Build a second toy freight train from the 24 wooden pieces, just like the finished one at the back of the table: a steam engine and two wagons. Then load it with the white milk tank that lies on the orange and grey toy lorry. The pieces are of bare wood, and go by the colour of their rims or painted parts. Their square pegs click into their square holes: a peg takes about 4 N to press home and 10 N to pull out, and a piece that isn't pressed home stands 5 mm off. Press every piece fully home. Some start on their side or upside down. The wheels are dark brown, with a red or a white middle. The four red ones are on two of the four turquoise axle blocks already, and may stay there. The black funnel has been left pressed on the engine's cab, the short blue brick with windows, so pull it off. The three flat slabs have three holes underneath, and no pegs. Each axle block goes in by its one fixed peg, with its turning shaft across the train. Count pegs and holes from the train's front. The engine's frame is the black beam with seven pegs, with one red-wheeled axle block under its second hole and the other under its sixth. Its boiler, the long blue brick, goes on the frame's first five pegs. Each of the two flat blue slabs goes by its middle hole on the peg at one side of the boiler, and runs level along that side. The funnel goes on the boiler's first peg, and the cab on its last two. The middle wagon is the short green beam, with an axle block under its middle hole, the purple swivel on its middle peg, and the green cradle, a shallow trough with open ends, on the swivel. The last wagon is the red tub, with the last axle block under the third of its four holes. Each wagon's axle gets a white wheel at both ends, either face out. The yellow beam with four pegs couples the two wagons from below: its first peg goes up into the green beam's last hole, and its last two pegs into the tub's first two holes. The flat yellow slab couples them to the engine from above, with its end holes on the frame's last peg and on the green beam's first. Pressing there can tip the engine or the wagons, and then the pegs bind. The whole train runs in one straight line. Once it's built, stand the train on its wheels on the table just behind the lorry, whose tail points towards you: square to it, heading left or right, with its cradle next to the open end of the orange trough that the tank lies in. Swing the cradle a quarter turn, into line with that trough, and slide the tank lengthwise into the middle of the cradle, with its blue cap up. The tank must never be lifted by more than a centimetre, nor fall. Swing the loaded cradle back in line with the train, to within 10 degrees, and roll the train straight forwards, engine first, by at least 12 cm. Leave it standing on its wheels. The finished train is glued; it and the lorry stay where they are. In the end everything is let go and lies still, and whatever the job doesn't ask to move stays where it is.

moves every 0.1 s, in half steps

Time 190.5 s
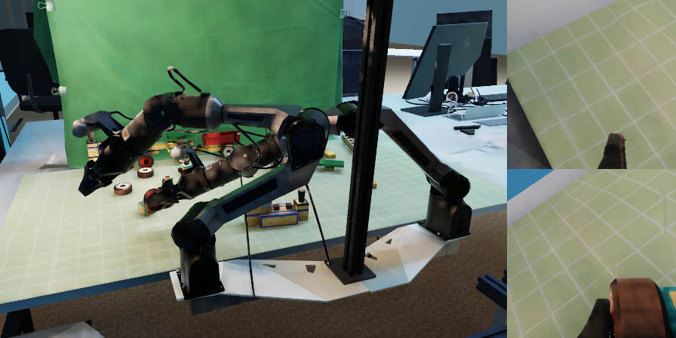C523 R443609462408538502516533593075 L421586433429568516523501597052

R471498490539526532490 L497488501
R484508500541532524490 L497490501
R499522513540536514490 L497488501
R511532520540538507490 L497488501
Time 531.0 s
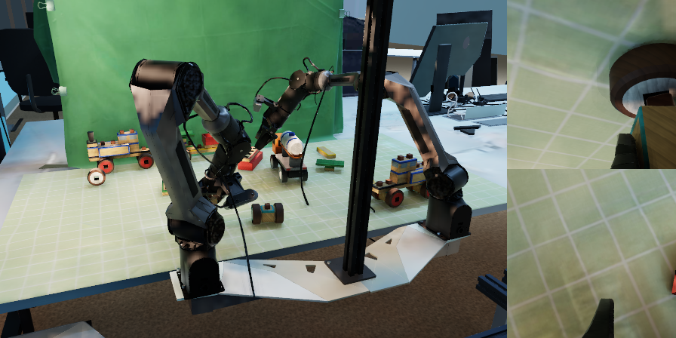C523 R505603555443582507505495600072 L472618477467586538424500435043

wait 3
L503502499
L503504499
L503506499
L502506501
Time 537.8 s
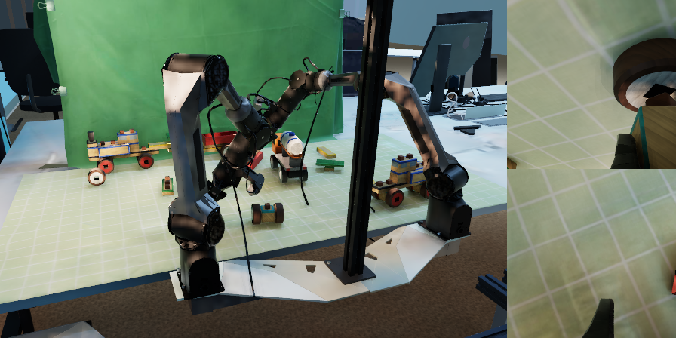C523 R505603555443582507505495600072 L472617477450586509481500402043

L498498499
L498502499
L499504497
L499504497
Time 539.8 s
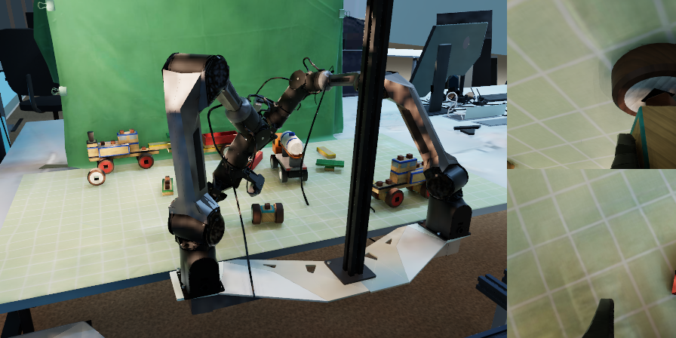C523 R505603555443582507505495600072 L473618476451586509482500402043

L499508502
L499506502
L497506501
L497506501
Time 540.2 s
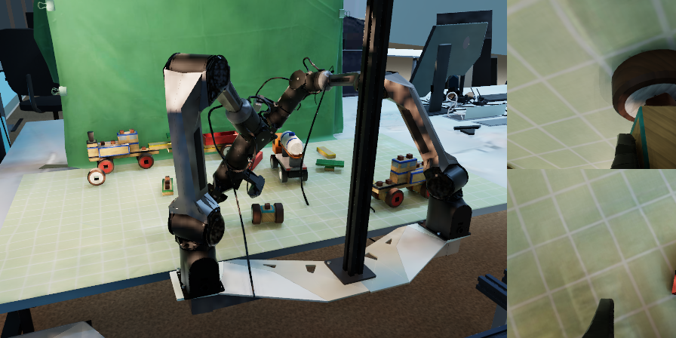C523 R505603555443582507505495600072 L473619476451587509482500402043

L497508501
L497508501
L498510499
L499512497
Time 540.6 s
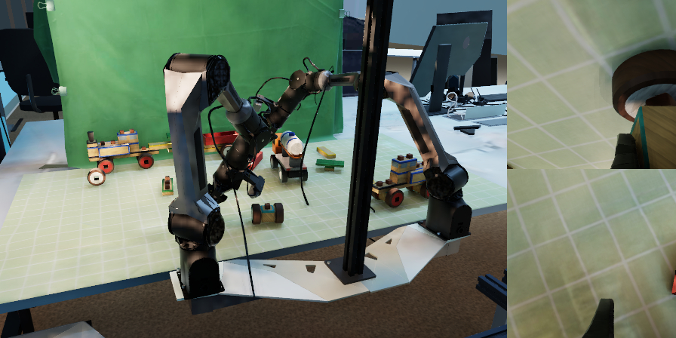C523 R505603555443582507505495600072 L473619476450586509483501402043

L498510496
L498510496
L498510496
L498510496
L498510496
L498510496
L498510496
L498510496
L498510496
L498510496
L498510496
L498510496
L498510496
L498506496
L499500497
L498494499
L498490499
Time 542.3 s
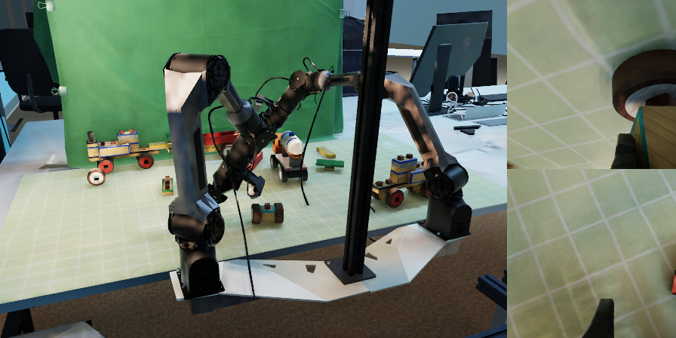C523 R505603555443582507505495600072 L473619476450586510482501402043

L500484500
L499480502
L499480502
L499482502
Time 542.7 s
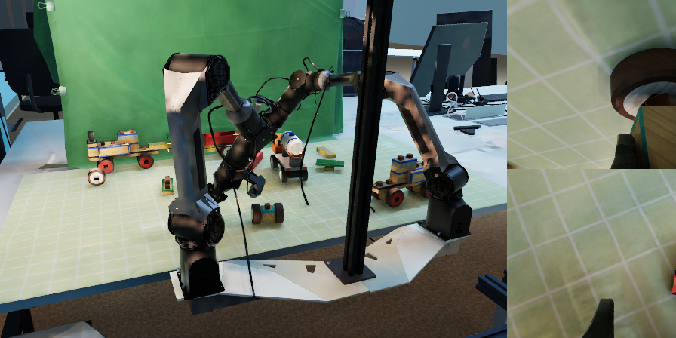C523 R505603555443582507505495600072 L473618476450586509481500402043

L499484502
L499486502
L498486503
L498486503
L498486503
L499486502
L499486502
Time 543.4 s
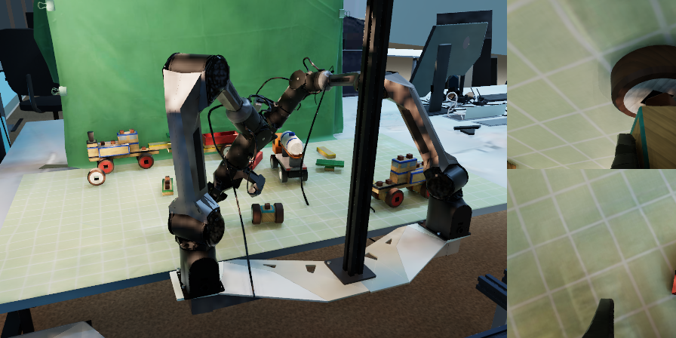C523 R505603555443582507505495600072 L473617476450586509481500402043

L499488502
L499490502
L499492502
L499492502
L499492502
L499492502
L499492502
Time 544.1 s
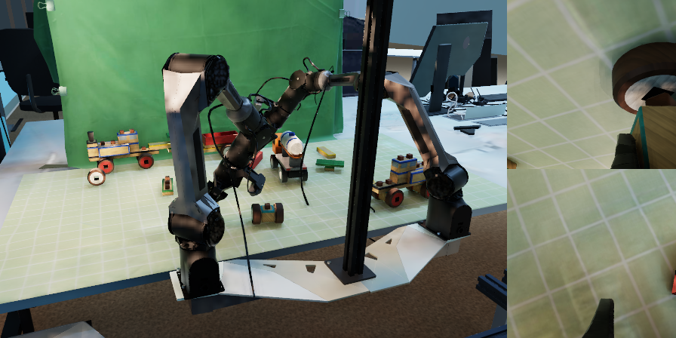C523 R505603555443582507505495600072 L473617477450586509481500402043

L499494502
L498496499
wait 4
L496502500
L492506498
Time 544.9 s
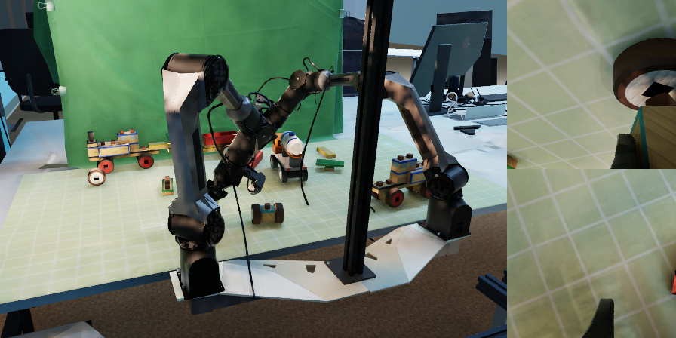C523 R505603555443582507505495600072 L473616477450586509482500402043

L492510498
L495512497
L498512499
L500510500
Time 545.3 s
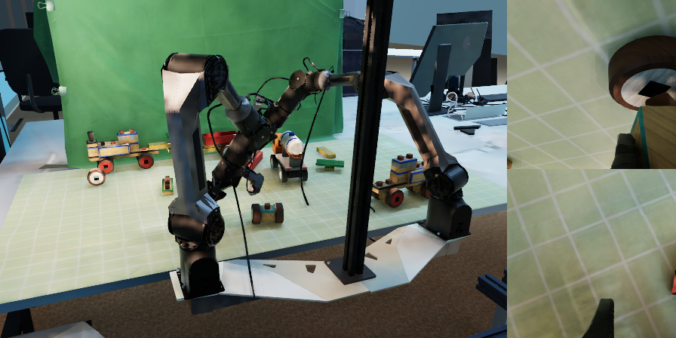C523 R505603555443582507505495600072 L472617476450586509483500402043

L499510502
L499510502
L499508502
L499508502
L500508500
L500508500
L499508502
L499508502
L500508500
L500508500
L499508502
L502512501
L503514502
L503514502
L502514501
L501512503
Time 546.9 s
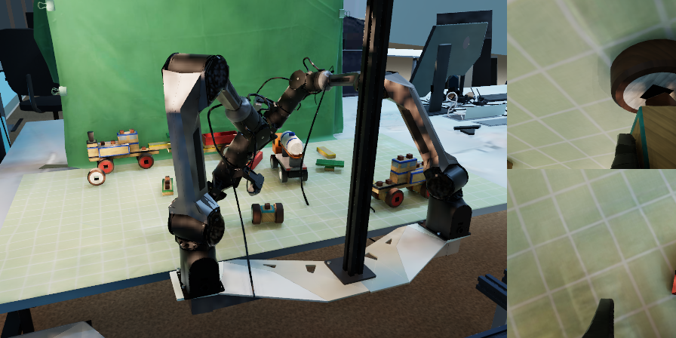C523 R505603555443582507505495600072 L472617476450586509483500402043

L500512500
L500510500
L500510500
L501510503
L499510502
L499510502
L499510502
L502510501
L502510501
L499508502
L499506502
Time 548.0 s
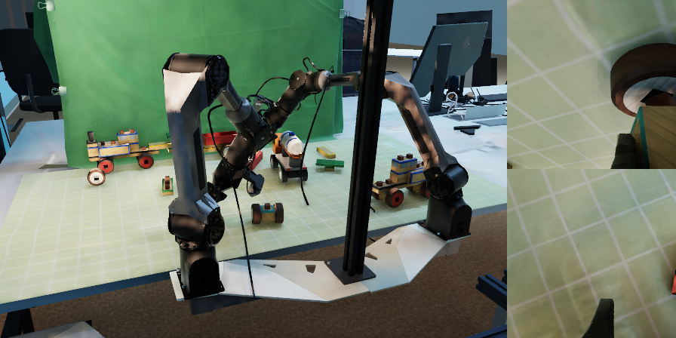C523 R505603555443582507505495600072 L473618476451586509483500402043

L499506502
L499506502
L499506502
L499506502
L500506500
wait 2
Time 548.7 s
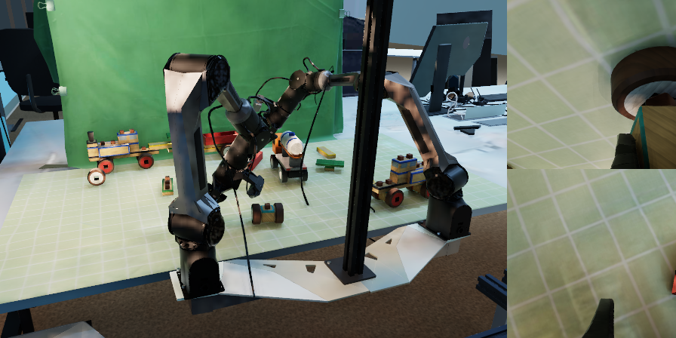C523 R505603555443582507505495600072 L472619476450586509482500402043

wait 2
L499502502
L497504501
L500506500
L501508498
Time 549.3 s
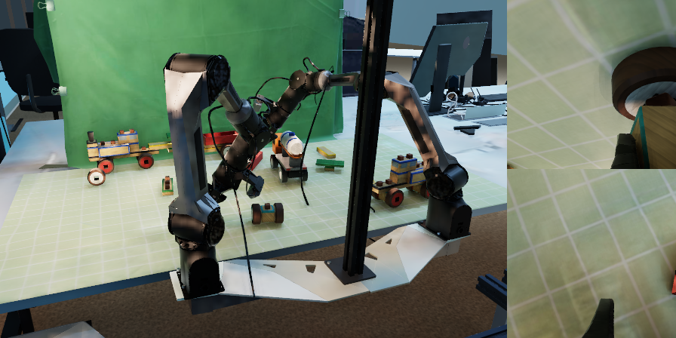C523 R505603555443582507505495600072 L472619477450586509482500402043

L502510497
L502512497
L500512496
L500510496
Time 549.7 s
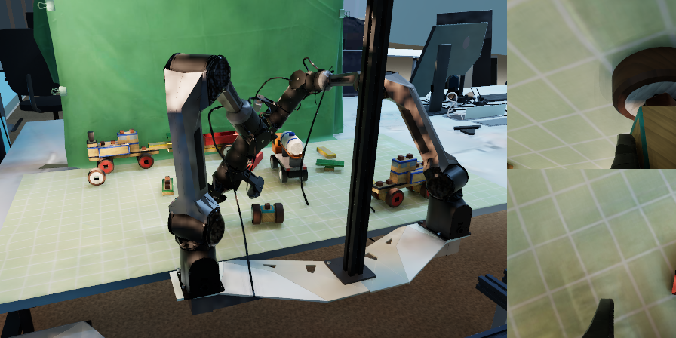C523 R505603555443582507505495600072 L472619477450586510483501402043

L500510496
L500510496
L500510496
L500510496
L500510496
L500510496
L500510496
L500510496
L500510496
L500510496
L500510496
L500506496
L499500497
L499494497
L498490499
L500486500
L500480500
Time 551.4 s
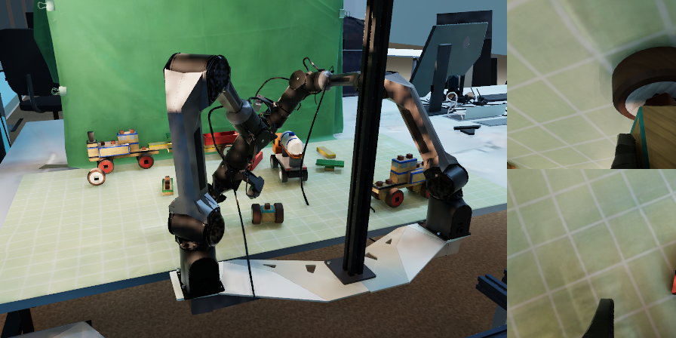C523 R505603555443582507505495600072 L472619477450586510481500402043

L500480500
L500482500
L500484500
L500484500
L500484500
L500486500
L502486501
L502486501
L502486501
L500486500
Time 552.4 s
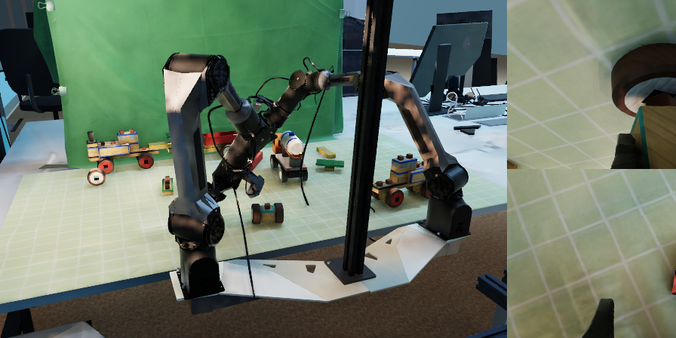C523 R505603555443582507505495600072 L472618477450586510480500402043

L499486502
L500488500
L500490500
L500490500
L500490500
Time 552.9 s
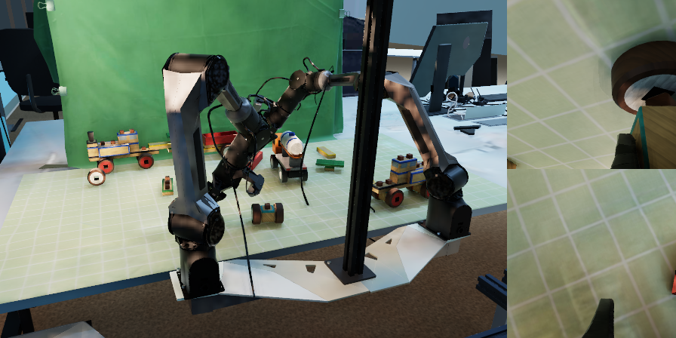C523 R505603555443582507505495600072 L472617477450586509481500402043

L500490500
L500492500
hold
hold
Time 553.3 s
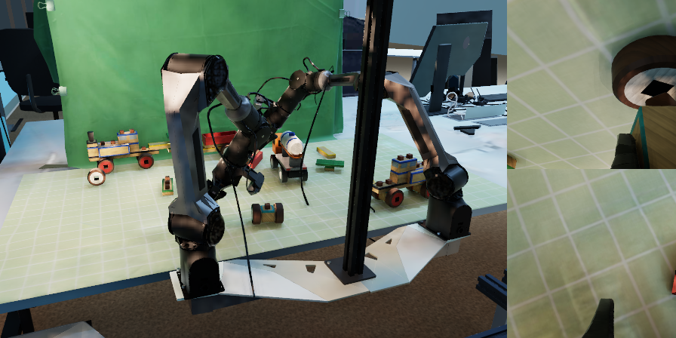C523 R505603555443582507505495600072 L472616477450586509482500402043

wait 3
L500504500
L503508499
L504512500
L504514500
L503514499
L502512501
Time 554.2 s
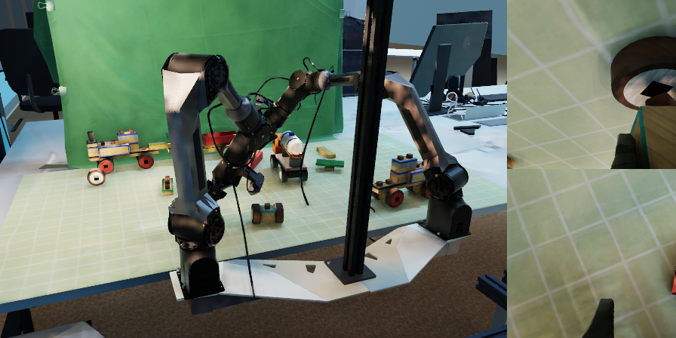C523 R505603555443582507505495600072 L472616477450586509482500402043

L502512501
L502512501
L502512501
L502512501
L503510499
L501508498
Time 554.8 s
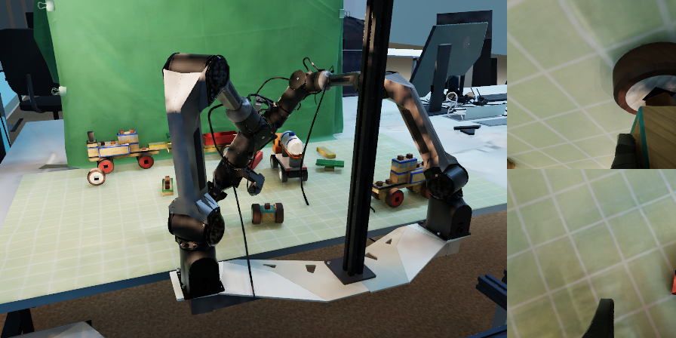C523 R505603555443582507505495600072 L473617477450586509482500402043

L500506500
L500504500
L500504500
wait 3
L498504499
L498506499
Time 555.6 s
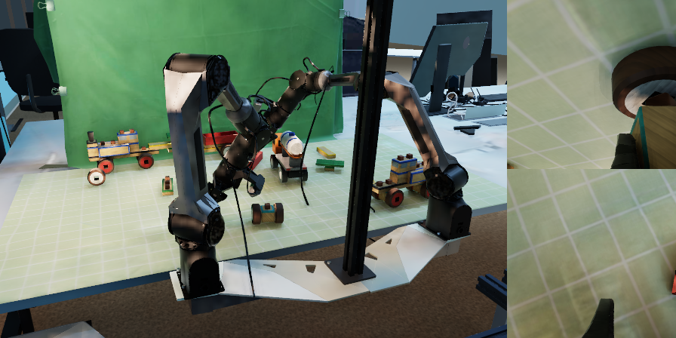C523 R505603555443582507505495600072 L473618477451586509482500402043

L498506499
L500506500
L499504502
L499504502
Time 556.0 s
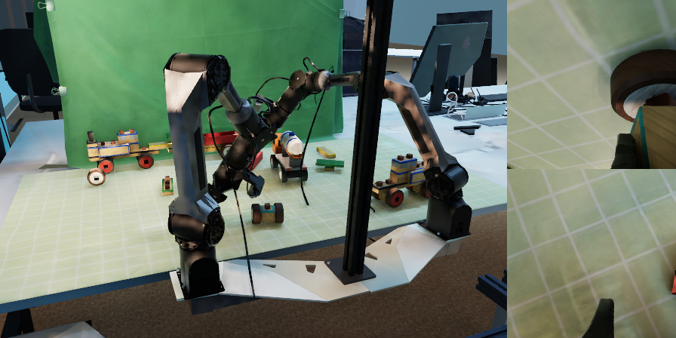C523 R505603555443582507505495600072 L473619476450586509483500402043

L500506500
L500508500
L501510498
L502512497
L500512496
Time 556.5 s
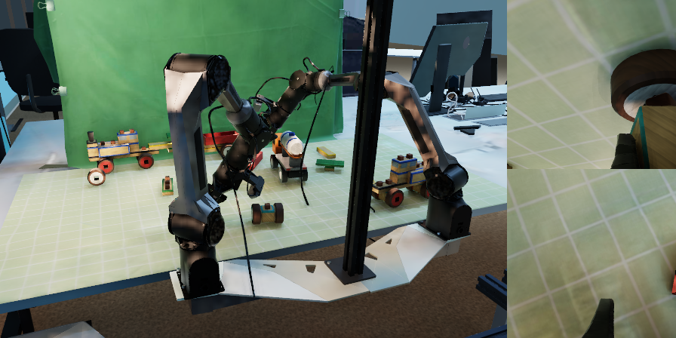C523 R505603555443582507505495600072 L473619476450586509483501401043

L500512496
L500512496
L500510496
L500512496
L500512496
L500512496
L500512496
L500512496
L500510496
L500510496
L500512496
L500512496
L499506497
L499500497
L499496497
L498490499
L500486500
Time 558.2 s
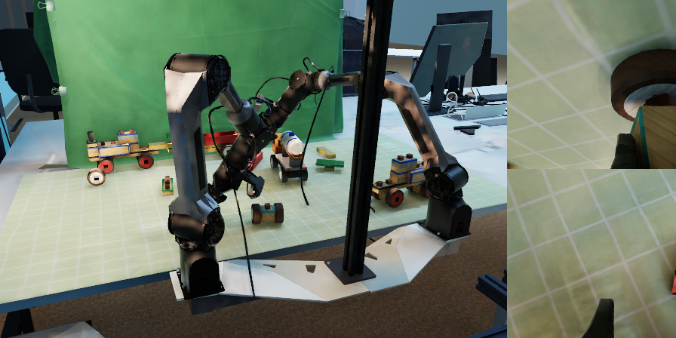C523 R505603555443582507505495600072 L473619477450586510482500402043

L500480500
L502482501
L500484500
L500488500
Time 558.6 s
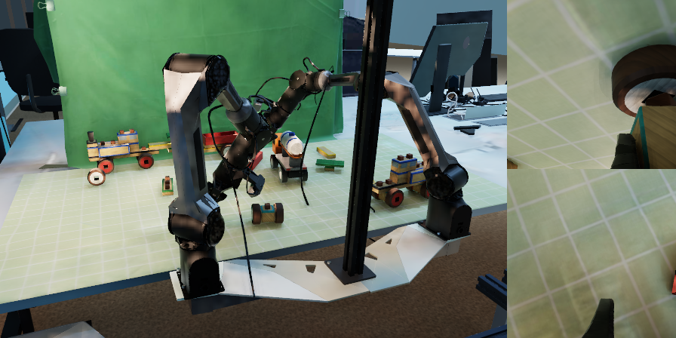C523 R505603555443582507505495600072 L473618477450586510481500402043

L500488500
L500488500
L500488500
L498490499
L500490500
L500490500
L500490500
L500490500
L500490500
L500490500
L498494499
hold
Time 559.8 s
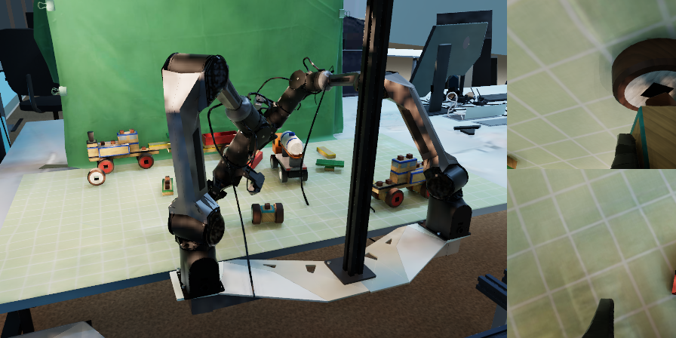C523 R505603555443582507505495600072 L473616477450586509482500402043

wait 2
L498502499
L497506498
L496510500
L494512499
L496512500
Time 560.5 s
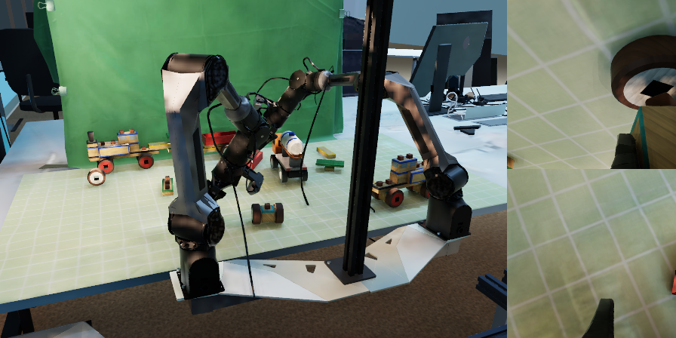C523 R505603555443582507505495600072 L472617477450586509483500402043

L498510499
L500510500
L500510500
L500510500
L498508499
L499508502
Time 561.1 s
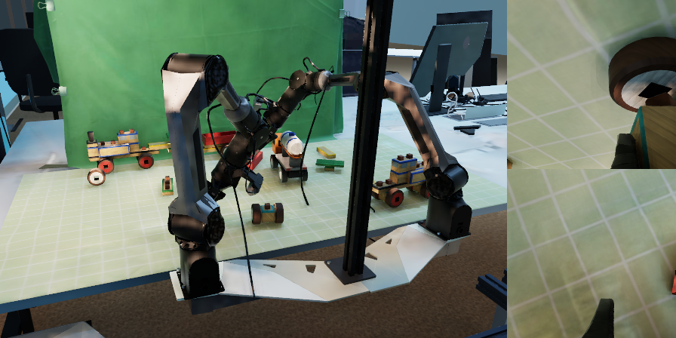C523 R505603555443582507505495600072 L472617476450586509482500402043

L499506502
L499506502
L499506502
L499506502
L499506502
L499506502
L499504502
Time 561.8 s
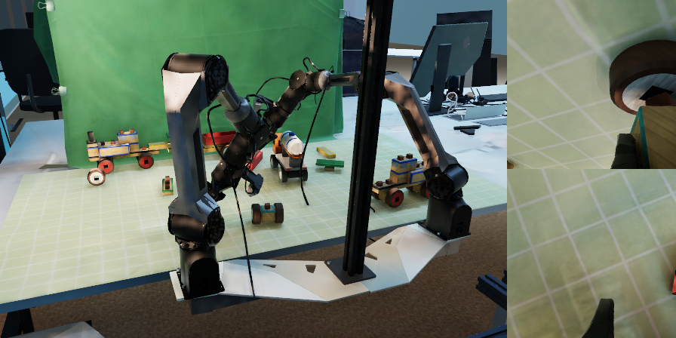C523 R505603555443582507505495600072 L472618477451586509482500402043

hold
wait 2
L498504499
L498508499
L498510499
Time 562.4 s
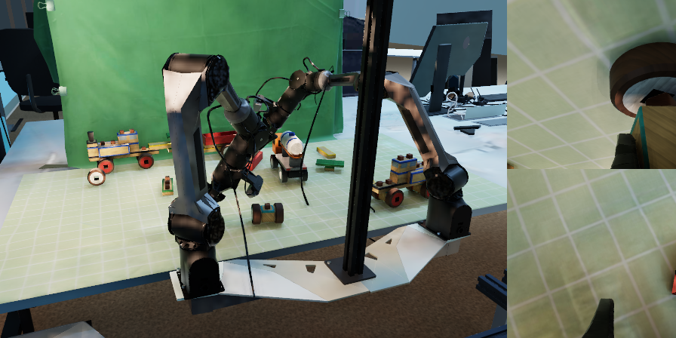C523 R505603555443582507505495600072 L472618476450586509481500402043

L499508502
L502506501
L503508499
L504510498
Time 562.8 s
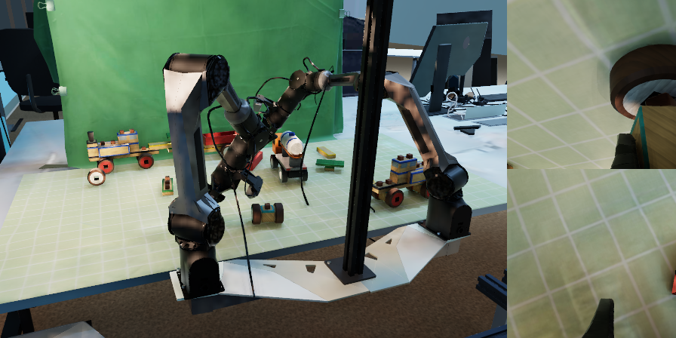C523 R505603555443582507505495600072 L472619477450586509482500402043

L502512497
L500512496
L500512496
L500512496
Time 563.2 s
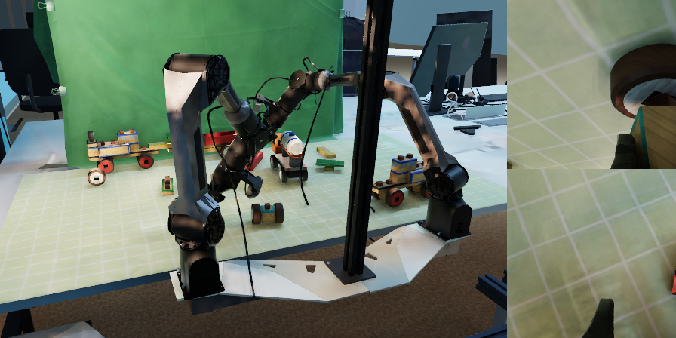C523 R505603555443582507505495600072 L471619477450586510483501402043

L502512497
L503512495
L503510495
L503510495
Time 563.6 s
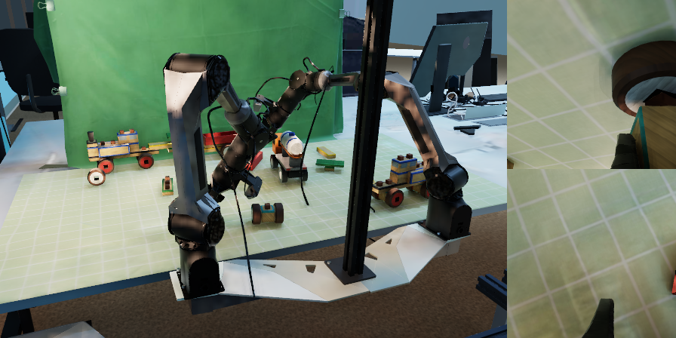C523 R505603555443582507505495600072 L471619477449585510482501402043

L504510493
L504510493
L504510493
L506512494
L506510494
L506510494
L506510494
L502500497
L500490496
L498480496
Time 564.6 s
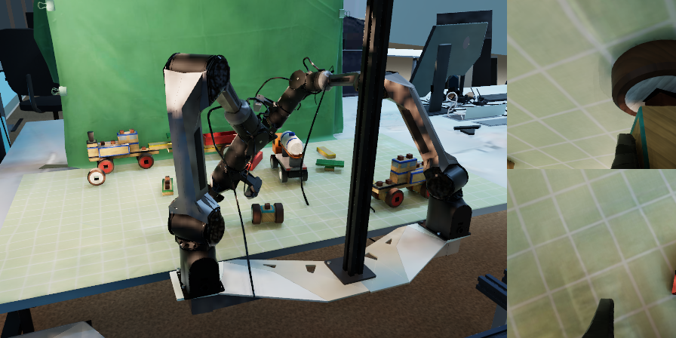C523 R505603555443582507505495600072 L471619477449585510481500402043

L495472497499498497490
L478462487502494497490
L460452481501490498490
L462458482500492500490
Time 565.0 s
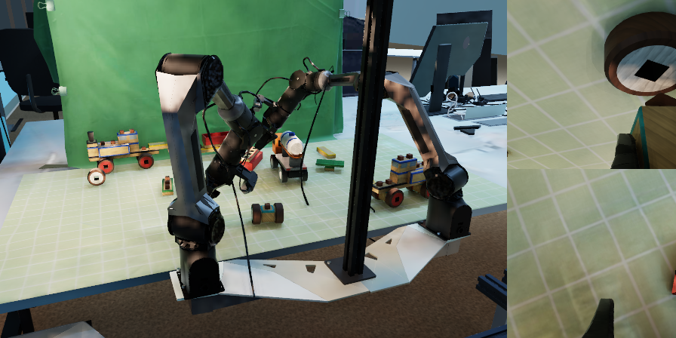C523 R505603555443582507505495600072 L468615476451587509484501401043

L462472473497492501490
L465480473499490502490
L466484471499490502490
L475484476499492502490
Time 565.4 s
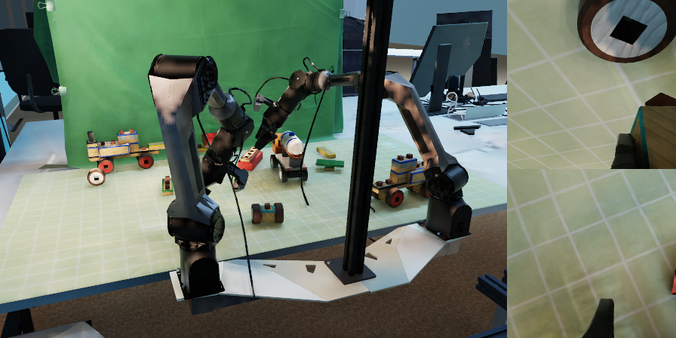C523 R505603555443582507505495600072 L463613472451587507488501401043

L489490487
L500494496
L507498500
L509502501
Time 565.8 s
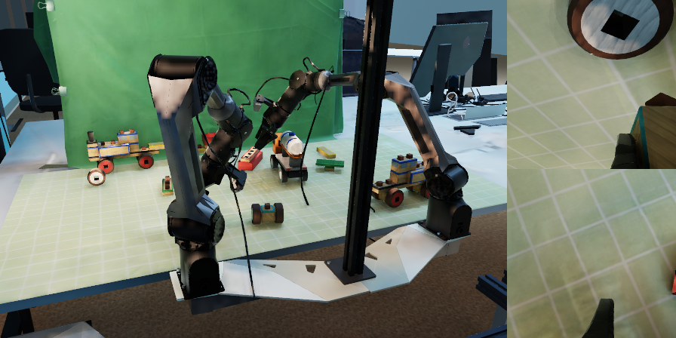C523 R505603555443582507505495600072 L462614472450587506488500401043

L508498502
L509498505
L512500507
L512498507
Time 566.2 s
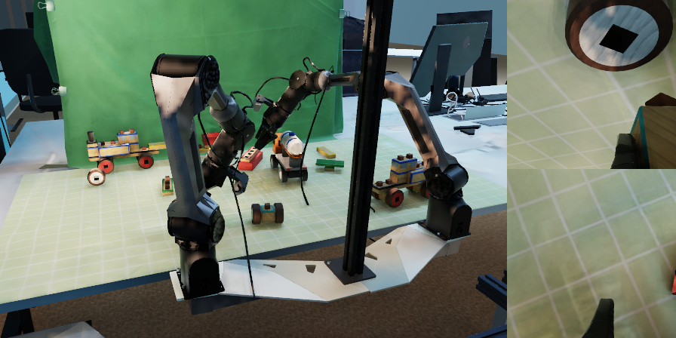C523 R505603555443582507505495600072 L463615472450586505489499401043

L509496508
L505492507
L505492507
L503490506
L503490506
L503490506
L503490506
L503490506
L504490505
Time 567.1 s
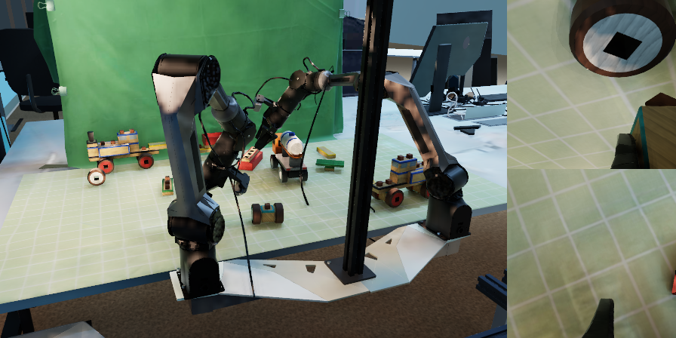C523 R505603555443582507505495600072 L464616472450586505489499401043

L502492504
L502494501
L500494500
L502494501
L502494501
L500494500
L500494500
L500494500
L501494498
L501494498
L500494500
L508494502
L517494507
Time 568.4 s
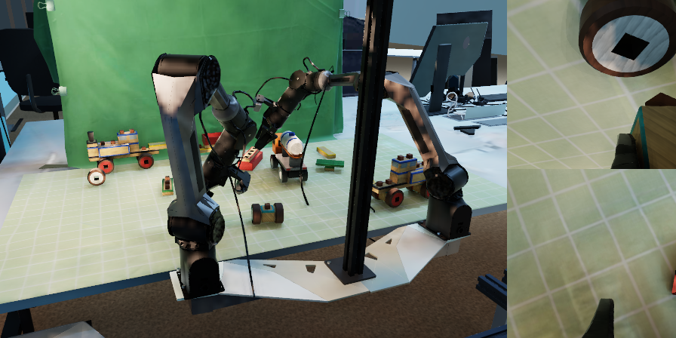C523 R505603555443582507505495600072 L465615473450586507488501401043

L520496509
L523498509
L521498508
L522496506
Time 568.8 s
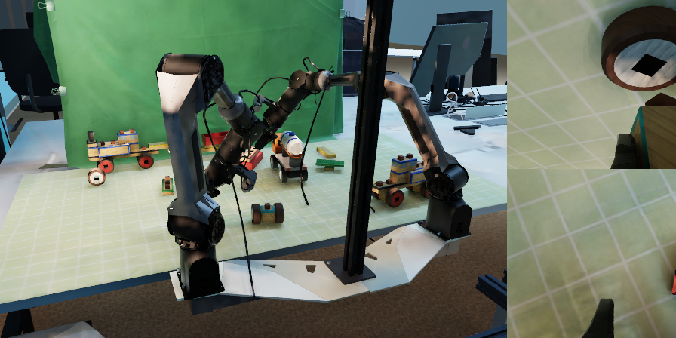C523 R505603555443582507505495600072 L469615476450587507488501401043

L520496505
L519496504
L514498504
L507502500
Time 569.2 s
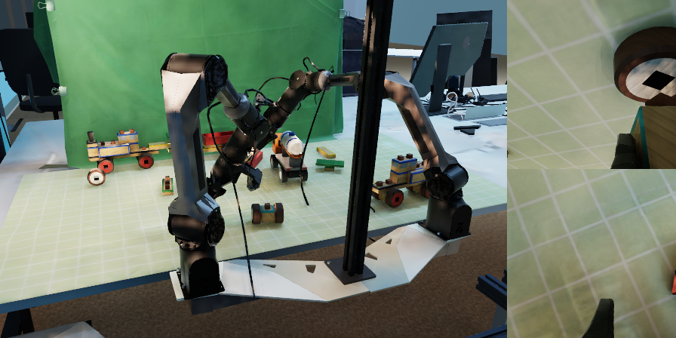C523 R505603555443582507505495600072 L472615477450587507488501401043

L502504497
L500506496
L500508496
L500510496
